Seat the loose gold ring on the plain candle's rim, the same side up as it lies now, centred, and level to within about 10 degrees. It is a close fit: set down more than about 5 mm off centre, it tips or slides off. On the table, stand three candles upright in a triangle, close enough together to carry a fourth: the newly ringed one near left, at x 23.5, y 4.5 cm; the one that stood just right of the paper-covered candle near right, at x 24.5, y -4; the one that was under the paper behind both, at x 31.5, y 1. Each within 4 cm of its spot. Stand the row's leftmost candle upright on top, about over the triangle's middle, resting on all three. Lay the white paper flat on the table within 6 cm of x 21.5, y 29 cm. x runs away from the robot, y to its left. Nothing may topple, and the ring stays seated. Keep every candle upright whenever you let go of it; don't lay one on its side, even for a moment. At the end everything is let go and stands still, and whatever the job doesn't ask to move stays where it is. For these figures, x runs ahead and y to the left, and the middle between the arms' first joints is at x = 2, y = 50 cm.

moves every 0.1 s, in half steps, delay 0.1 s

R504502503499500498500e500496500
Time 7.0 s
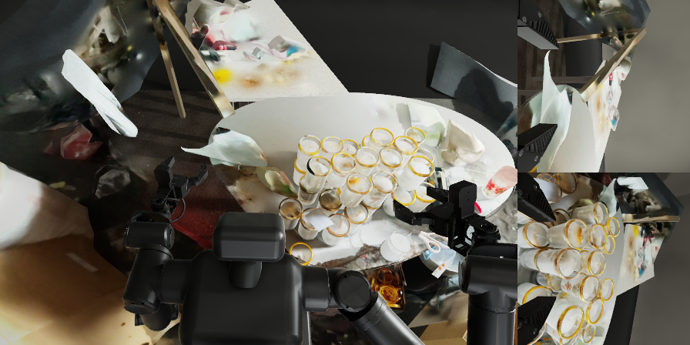C558 R608705363472558577593497536108e610703246 L439741419516526595599499483108e425771293

R512506507498498492500e501484497
R523514516495496485500e500466496
R529528519490492478500e502448495
R532542520485486469500e501434497
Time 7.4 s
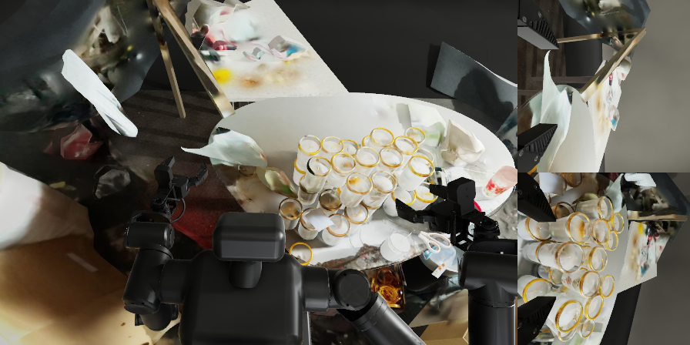C558 R612706366477562575591488539108e610697245 L439741419516526595599499483108e425771293

R529558515478480464500e501424502
R523576507472472460500e503416510
R517590494467464458500e502412517
R510604475459458460500e501410526
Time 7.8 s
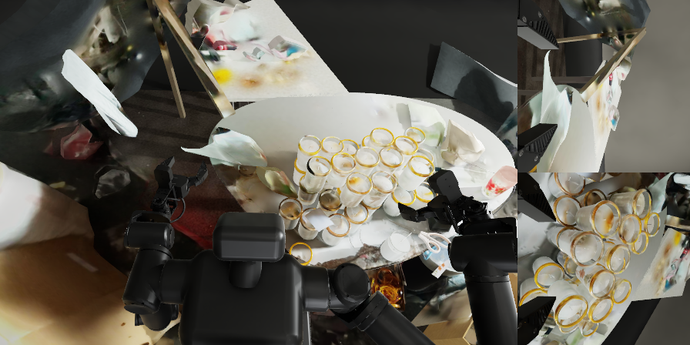C558 R617717368483577562579472555108e611684246 L439741419516526595599499483108e425771293

R506612457453454463500e501414535
R504614438450450464500e501420539
R501610424448450470500e501430544
R505596418451456477500e501440544
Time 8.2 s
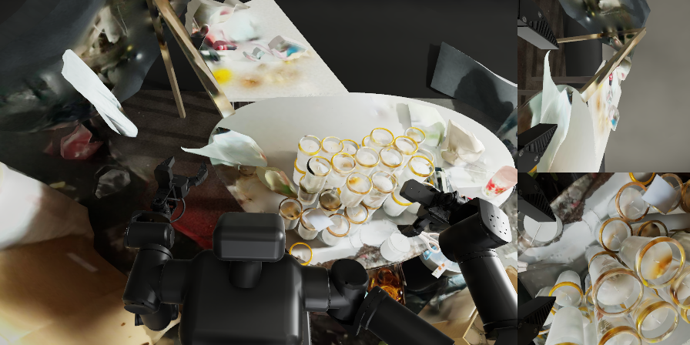C558 R619737359492595530546477586108e611668252 L439741419516526595599499483108e425771293

R505576422456462483500e501454539
R507556432465472488500e501466530
R504534458479482493500e501480520
R502514481492494497500e500492509
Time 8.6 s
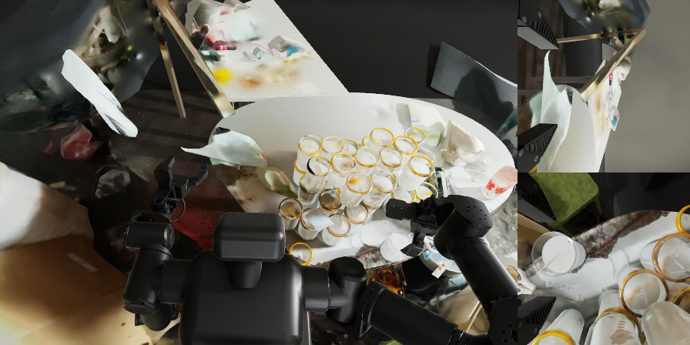C558 R620751345499600502522498598108e611659259 L439741419516526595599499483108e425771293

R500504496
hold
hold
hold
R500504500500500500489
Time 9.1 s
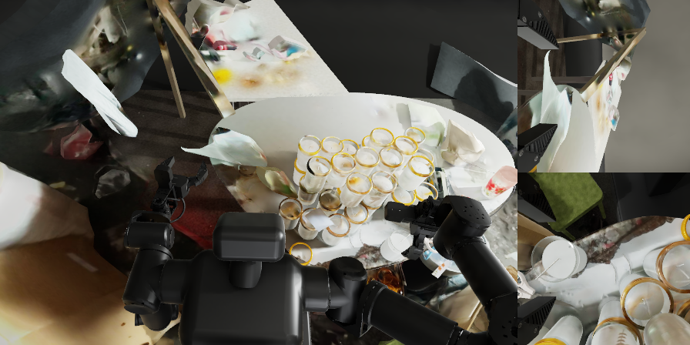C558 R620752344500600500520500598108e611658260 L439741419516526595599499483108e425771293

R500508500500500500489
R500512500498500501491
R500512500
R501510502
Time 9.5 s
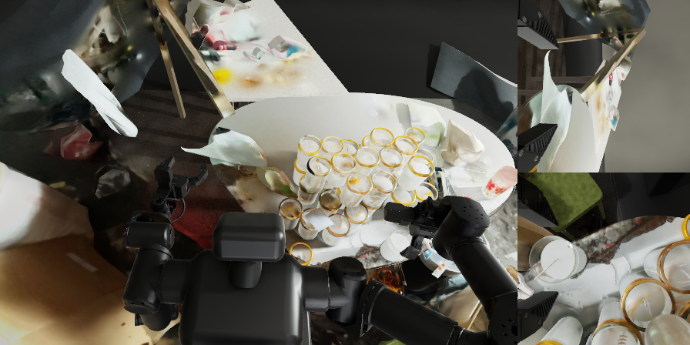C558 R620753344500600500520500598097e611659260 L439741419516526595599499483108e425771293

R501510502
R501512502
R500510500
R500508500
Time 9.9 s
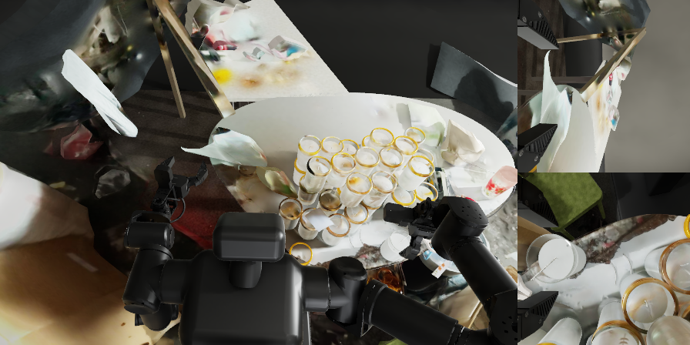C558 R620755344500600500520500598097e612659261 L439741419516526595599499483108e425771293

R500510500
R500510500
R498512501
R498512501
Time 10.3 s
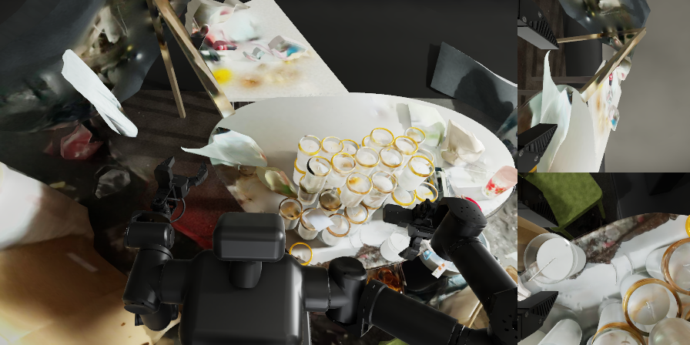C558 R620756344500600500521500598097e612659262 L439741419516526595599499483108e425771293

R497508499
R500504500
R500504500
hold
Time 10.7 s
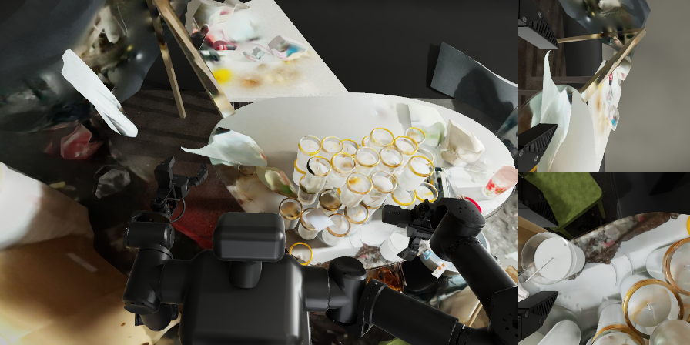C558 R620758344500600500520500598097e613659262 L439741419516526595599499483108e425771293

hold
hold
hold
R500500500500498500468
R500500500500498500468
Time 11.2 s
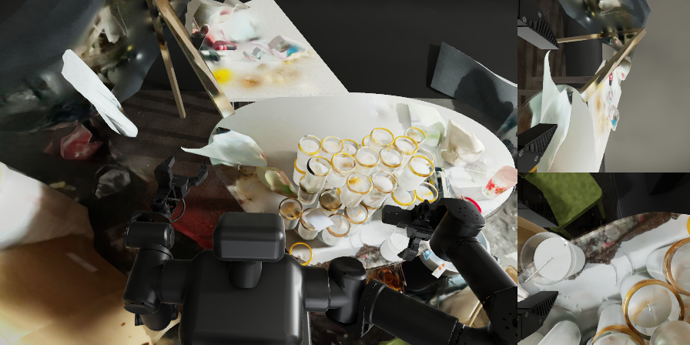C558 R620758344500600500520500598095e613660262 L439741419516526595599499483108e425771293

R500500500500500500473
R501500502500502500488
R501500502500500500487
R500500500502500499487
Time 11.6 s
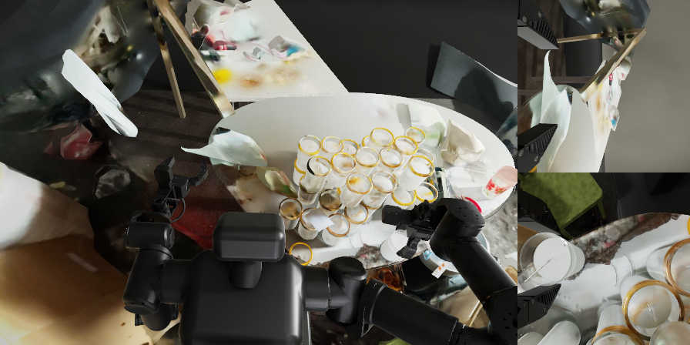C558 R620758344500600500520500598078e613660262 L439741419516526595599499483108e425771293

R496484502502496499490
R492470502500494500490
R478468506502490499490
R467476509504490498490
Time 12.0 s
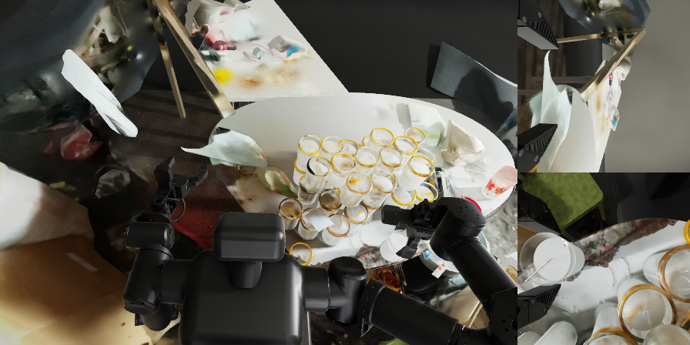C558 R618756344500600499517501599078e612659262 L439741419516526595599499483108e425771293

R472486507502494499490
R480494505502494499490
R480500505502494499490
R480502505502494499490
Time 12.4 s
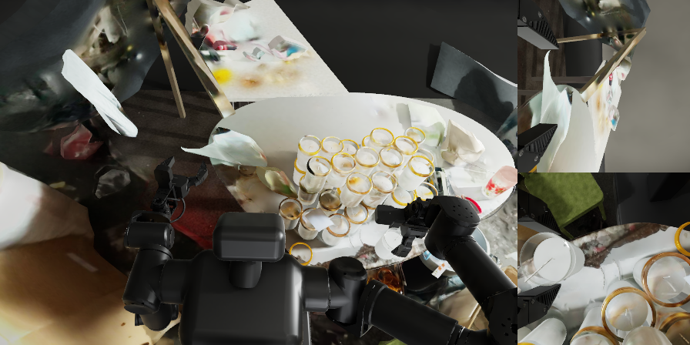C558 R613754344500600499512501599078e612659261 L439741419516526595599499483108e425771293

R487504506502494499490
R494506505
R495508503500496500490
R496508502
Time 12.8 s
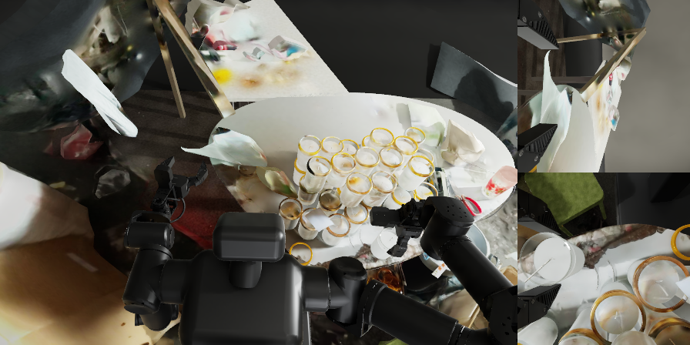C558 R610756345500600500508500600078e612659262 L439741419516526595599499483108e425771293

R499508503
R501508502
R501508502
R501506502
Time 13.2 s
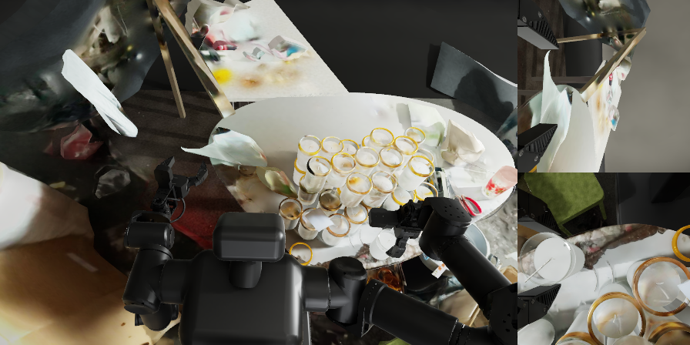C558 R610758345500600500508500600078e613659263 L439741419516526595599499483108e425771293

hold
hold
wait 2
R501500502500498500523
R501500502500498500523
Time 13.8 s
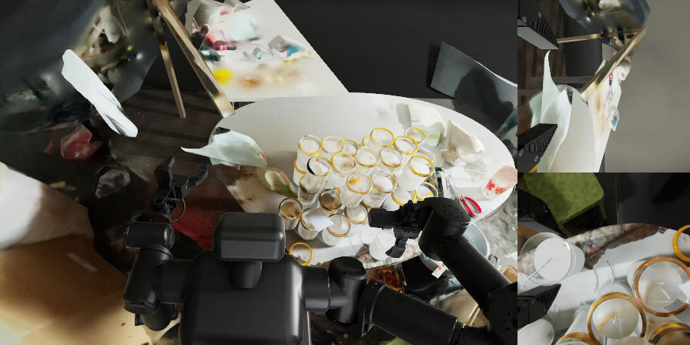C558 R610758345500600500507500600079e613659263 L439741419516526595599499483108e425771293

R500500500500500500519
R499500498500500500509
R499478498
R500456500
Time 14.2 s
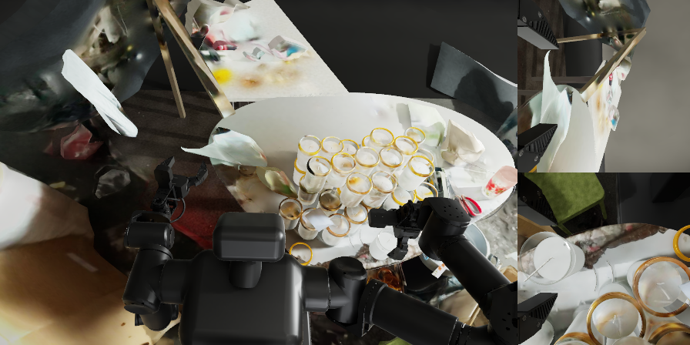C558 R610757344500600499507501600101e612659262 L439741419516526595599499483108e425771293

R500444504502486499500
R500446504504470498500
R495454503504464498500
R489458501502464499500
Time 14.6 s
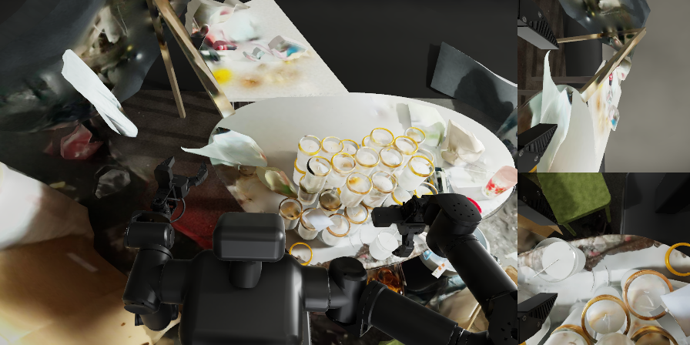C558 R609749344500600499492501600101e611659260 L439741419516526595599499483108e425771293

R477466498502462499500
R470472497502462499500
R462476494502462499500
R460480495502462499500
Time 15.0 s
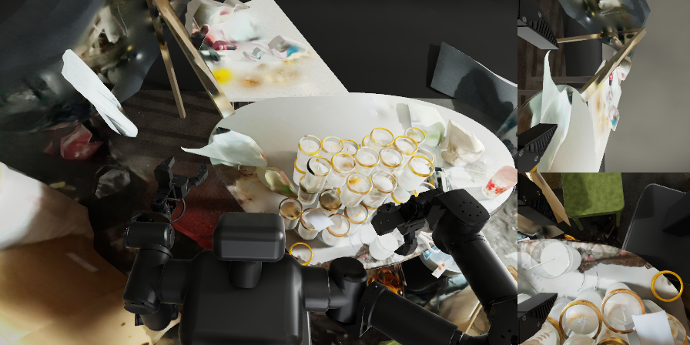C558 R603743343500600499466501594101e611660259 L439741419516526595599499483108e425771293

R474486497502476499500
R479488497502480499500
R476488496500476500500
R476488496500478500500
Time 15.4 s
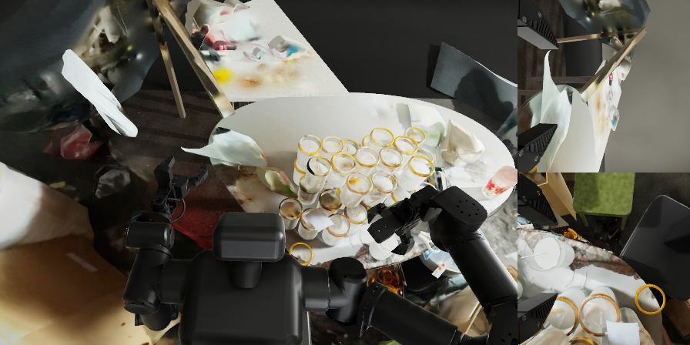C558 R597740342500600499446501584101e612662259 L439741419516526595599499483108e425771293

R481488498502482499500
R481490498503486501500
R484492499501488502500
R488492499500490500500
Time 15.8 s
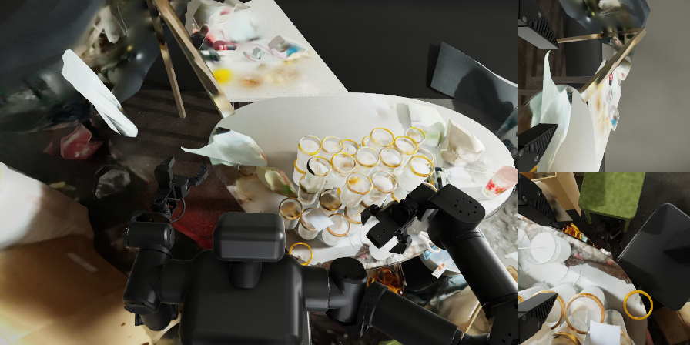C558 R594739341500600500438500579101e613662260 L439741419516526595599499483108e425771293

R494494501500494500500e497490504
R493496499500494500500e495488503
R494496496500492500500
R492494497500492500500
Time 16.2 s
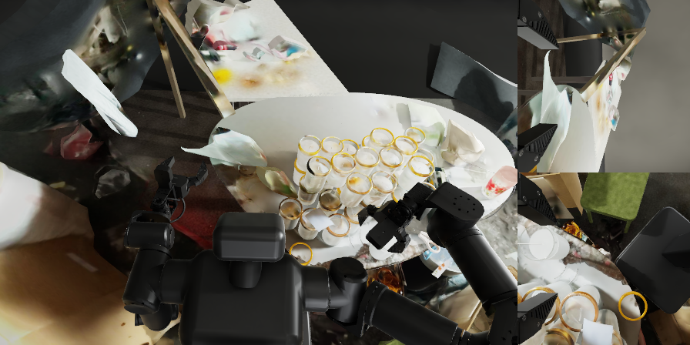C558 R592738341500600500433500575101e613662261 L439741419516526595599499483108e425771293

R491494500502492499500
R494494501
R498496501
hold
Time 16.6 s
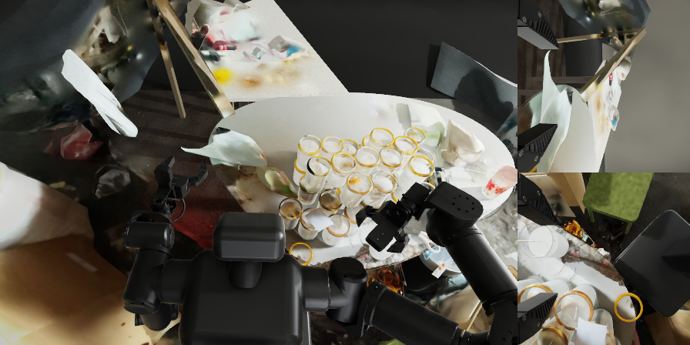C558 R591738340500600500431500572101e613662261 L439741419516526595599499483108e425771293

hold
R495500503e505506502
R478508509501498506500e516526506
R451518515503496516500e529550515
R425524520504492522500e539574526
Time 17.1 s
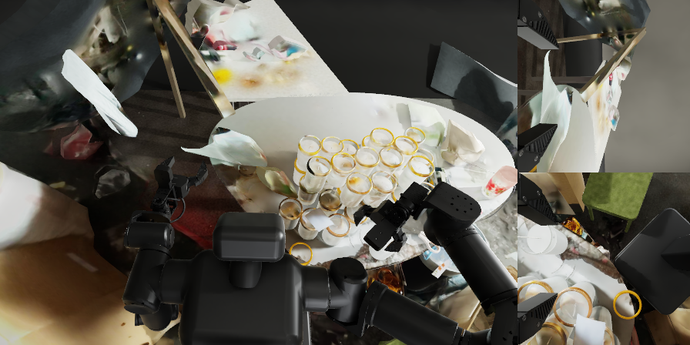C558 R588739342497600501431497572101e615666262 L439741419516526595599499483108e425771293

R403522525504484522500e546588544
R384518527504478522500e547594566
R375510522504472518500e542590586
R375502512503466512500e533576604
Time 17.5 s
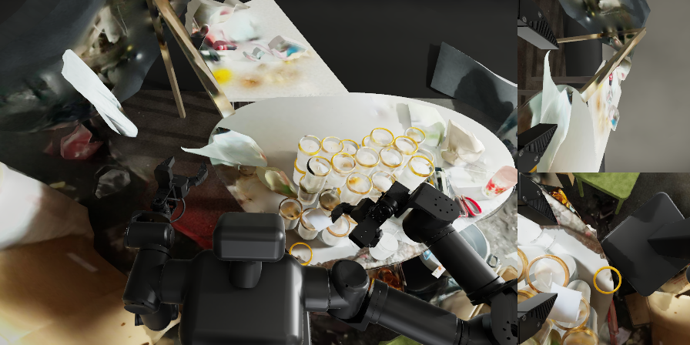C558 R565743347481598501423484562101e624683275 L439741419516526595599499483108e425771293

R380496500503462505500e523556618
R397496490505462496500e510530622
R420496481505462487500e500506620
R442498477504466480500e491486611
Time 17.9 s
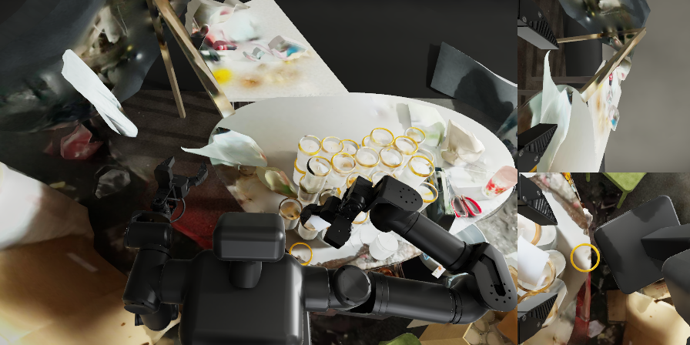C558 R545743345483599498410485540101e627691297 L439741419516526595599499483108e425771293

R465500477505472478500e485472594
R481504480505476478500e484466572
R494502487507484481500e484466550
R501500493505492487500e491476527
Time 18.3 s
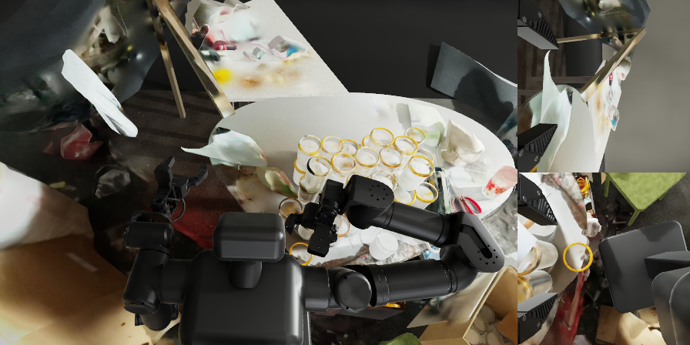C558 R540743342496600499404497526101e625687313 L439741419516526595599499483108e425771293

R500500496502496495500e496490511
hold
hold
hold
